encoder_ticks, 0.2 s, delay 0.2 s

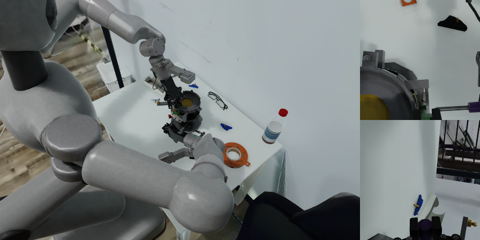R joints 78 55 -120 -87 -60 -41 -41, 328 -91 111, -14 91 -38, -10 37 92, 14. L joints -105 22 115 -95 -95 41 -8, 415 -64 189, 13 -45 -88, -96 -27 0, 11. Camera 21 -565 878, 39 49 -78, 78 -63 0
2935,2676,682,1058,1360,1577,1577,14,854,2293,3355,965,965,2515,1953,11

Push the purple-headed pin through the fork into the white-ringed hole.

2935,2676,682,1058,1360,1577,1577,0,861,2291,3358,966,967,2511,1957,0
